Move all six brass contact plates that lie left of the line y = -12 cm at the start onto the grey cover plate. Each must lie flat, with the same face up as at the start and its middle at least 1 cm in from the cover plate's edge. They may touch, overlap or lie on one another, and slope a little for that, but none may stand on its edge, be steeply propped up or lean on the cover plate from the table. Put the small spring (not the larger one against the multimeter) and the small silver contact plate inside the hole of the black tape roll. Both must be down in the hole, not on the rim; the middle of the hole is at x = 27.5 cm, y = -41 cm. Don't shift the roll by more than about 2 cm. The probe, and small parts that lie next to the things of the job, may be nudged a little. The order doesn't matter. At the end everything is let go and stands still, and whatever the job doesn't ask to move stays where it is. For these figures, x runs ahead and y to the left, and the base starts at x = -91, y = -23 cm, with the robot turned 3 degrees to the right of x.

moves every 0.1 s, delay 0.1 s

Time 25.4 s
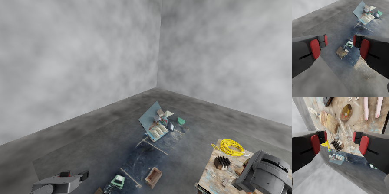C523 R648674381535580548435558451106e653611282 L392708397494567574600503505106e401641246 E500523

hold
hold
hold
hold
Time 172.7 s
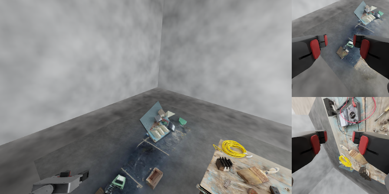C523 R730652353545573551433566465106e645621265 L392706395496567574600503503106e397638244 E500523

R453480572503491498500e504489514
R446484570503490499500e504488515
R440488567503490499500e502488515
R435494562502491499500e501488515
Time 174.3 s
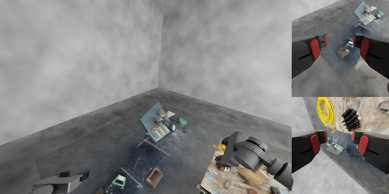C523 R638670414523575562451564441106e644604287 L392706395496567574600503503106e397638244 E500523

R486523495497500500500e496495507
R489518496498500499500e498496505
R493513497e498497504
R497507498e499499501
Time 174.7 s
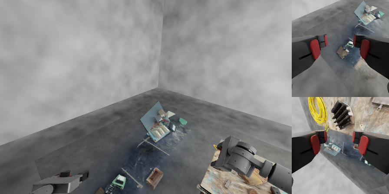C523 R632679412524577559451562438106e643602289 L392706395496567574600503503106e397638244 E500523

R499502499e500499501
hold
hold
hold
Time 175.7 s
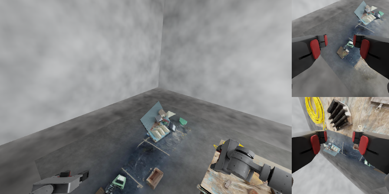C523 R633684412524577559451562439106e643603288 L392706395496567574600503503106e397638244 E500523

R502508499
R501505500
R500505500
R498505498
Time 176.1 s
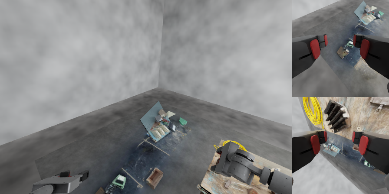C523 R634688411524577559451562439106e643604287 L392706395496567574600503503106e397638244 E500523

R497505495
R494503493499495500500
R490501492499490500500
R489501492500488500500
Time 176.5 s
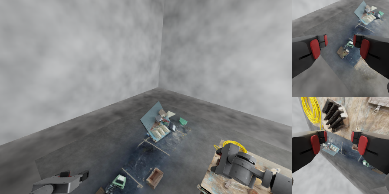C523 R633689410521577560455562436106e645604285 L392706395496567574600503503106e397638244 E500523

R489501493500486501500
R490501493500484501500
R491501492500483500500
R491501492500483500500
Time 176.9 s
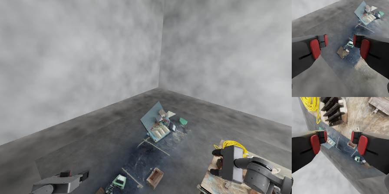C523 R628689407507577563470562428106e654602277 L392706395496567574600503503106e397638244 E500523

R491500492500483500500
R490500491500482500500
R491501490499482501500
R491501490499483501500
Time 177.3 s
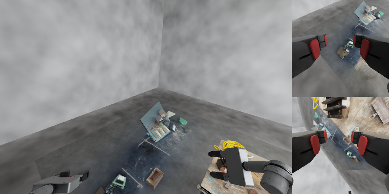C523 R623689404489577563492562422106e662596271 L392706395496567574600503503106e397638244 E500523

R491500489500483501500
R492500489500483500500
R495500494500491500500
R496499495500493501500
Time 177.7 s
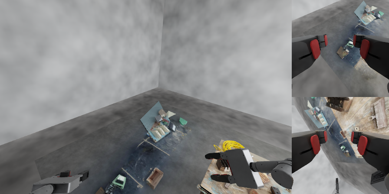C523 R619689399474577558512562423106e666590270 L392706395496567574600503503106e397638244 E500523

R494500493500489501500
R493500491499488501500
R493500491499488501500
R494500489500492500500
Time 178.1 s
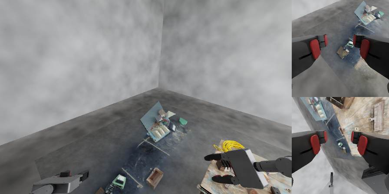C523 R618689396464577552526562426106e667589270 L392706395496567574600503503106e397638244 E500523

R494500487500496501500
R497501486499497500500
R496501486499497500500
R496501486500497500500
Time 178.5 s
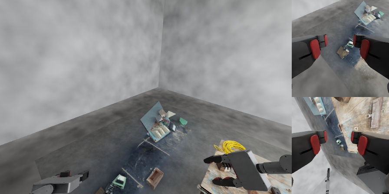C523 R616689392461577550529562427106e668588269 L392706395496567574600503503106e397638244 E500523

R497501486
R498501486
R498501485
R497500485
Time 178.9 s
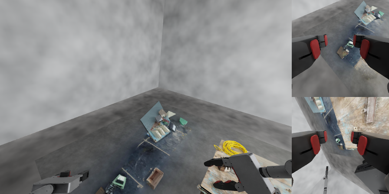C523 R614689385460577550530562428106e670587264 L392706395496567574600503503106e397638244 E500523

R498501488
R498501488
R498500487
R498501486
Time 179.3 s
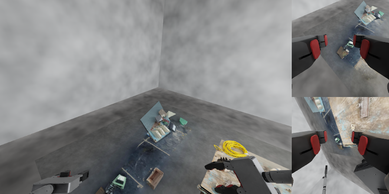C523 R613689380460577550530562428106e672586260 L392706395496567574600503503106e397638244 E500523

R497501486
R498497492
R500495498
R501493500
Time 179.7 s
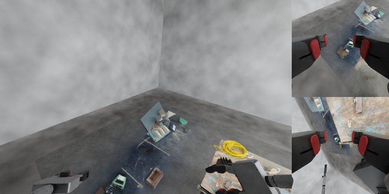C523 R612689376460578549530561427106e673584257 L392706395496567574600503503106e397638244 E500523

R501492500
R503495502500507500500
R505498503499513500500
R506499504500514500500
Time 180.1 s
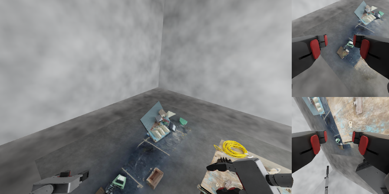C523 R613686377464578552524561425106e674583255 L392706395496567574600503503106e397638244 E500523

R506500503500515500500
R506500503500514499500
R507500504499514499500
R505499504499515500500
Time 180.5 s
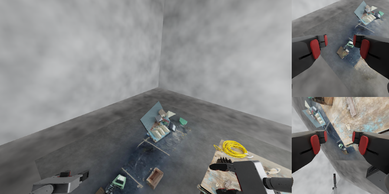C523 R616687378476578558506560421106e674586254 L392706395496567574600503503106e397638244 E500523

R505500503500515500500
R505500503500514499500
R505499504499514499500
R505499504499515500500
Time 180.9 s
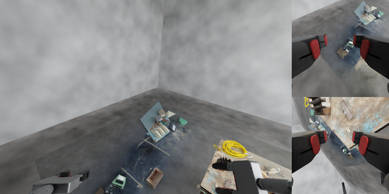C523 R619687379492579560486559420106e670593257 L392706395496567574600503503106e397638244 E500523

R505499503500515500500
R502499502500508500500
R502499502500507500500
R503500502499510500500e485517511
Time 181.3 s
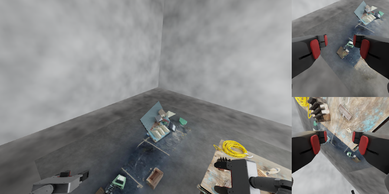C523 R620686380501579561474559423106e665599261 L392706395496567574600503503106e397638244 E500523

R502500503499509500500e484517511
R501500502500508500500
R502499502500509500500
R503499502500509500500
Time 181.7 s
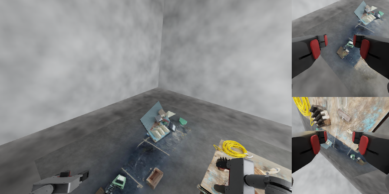C523 R622686381509580560464558427106e659605265 L392706395496567574600503503106e397638244 E500523

R501500502500506500500
R502500502499506500500
R502499502499508500500
R502499502500509500500
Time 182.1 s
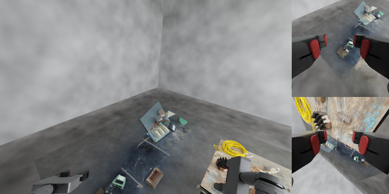C523 R623686382516580558456558431106e654607270 L392706395496567574600503503106e397638244 E500523

R501499502500507500500
R502499502500506500500
R503499502500508500500
R502500502500508500500
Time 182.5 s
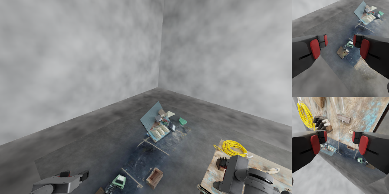C523 R624686382522580555448558437106e649609275 L392706395496567574600503503106e397638244 E500523

R501500502500506501500
R500500501500503501500
hold
hold
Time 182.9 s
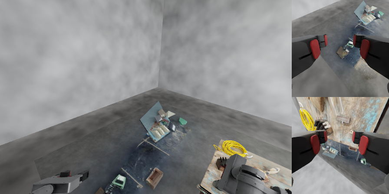C523 R625686383526580554444558441106e645610278 L392706395496567574600503503106e397638244 E500523

hold
R503501505499501500500
R505502511500502500500
R505503512500502500500
R504503512500502500500
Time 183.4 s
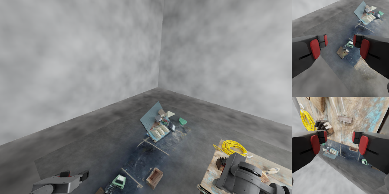C523 R626687386527581553442557442106e644610280 L392706395496567574600503503106e397638244 E500523

R505502513500502500500
R504503513500502500500
R503502508
R500503503
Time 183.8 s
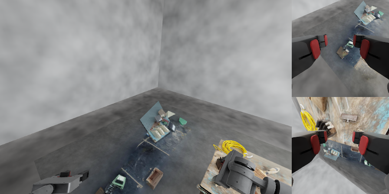C523 R629688391529581552441557444106e642609283 L392706395496567574600503503106e397638244 E500523

R499505501
R498506498
R497505495
R493503493500498500500
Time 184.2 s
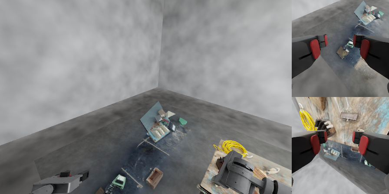C523 R628689391529580552441558444106e642610283 L392706395496567574600503503106e397638244 E500523

R490501491500496500500
R490501490500495500500
R490501490500494500500
R491500491500495500500
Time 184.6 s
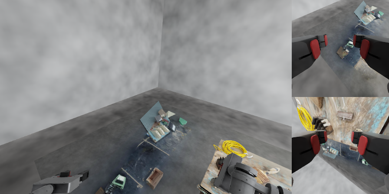C523 R624690388525580554444558441106e643611280 L392706395496567574600503503106e397638244 E500523

R495500494500497500500
R496501494
R495501492
R495500492
